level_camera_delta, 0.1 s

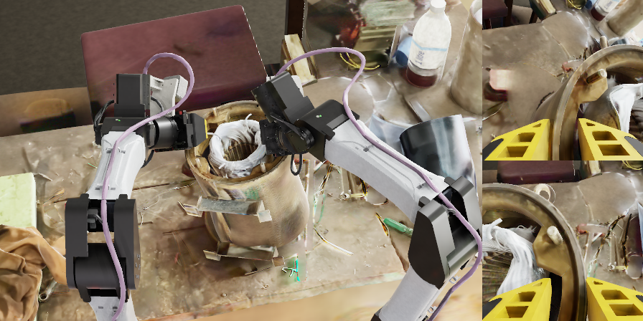R 78 995 961, -7 70 71, 99 -6 15, 24. L -87 1023 996, 57 57 59, 81 -47 -34, 22. Camera 1261, 0 74 67, 100 0 0

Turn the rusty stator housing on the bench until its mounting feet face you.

R493503500498481496476 L492504487484481489478
